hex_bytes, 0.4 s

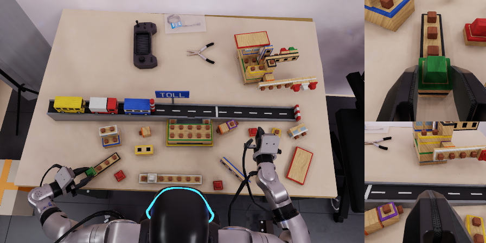R 255 840 277, 3 26 96, 100 -1 -3, 0. L -330 946 153, 71 48 52, 60 -1 -80, 31. Camera 985, 0 94 34, 100 0 0

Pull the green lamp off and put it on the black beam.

800800800800800800FFF79C8248217DB7D77AAFFF
